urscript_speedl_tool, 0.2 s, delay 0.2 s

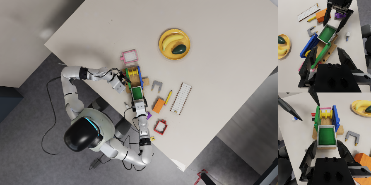R -7 1257 16, -17 49 86, 98 0 20, 60. L -74 1211 85, 62 71 -33, -69 29 -67, 61. Camera 1327, 0 100 4, 100 0 0

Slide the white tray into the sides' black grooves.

speedl(in_tool([0.012, 0.000, 0.023, 0.00, 0.00, 0.00]), a=5) # right
rq_move(198) # right
speedl(in_tool([0.000, 0.000, 0.000, 0.00, 0.00, 0.00]), a=5) # left
rq_move(69) # left
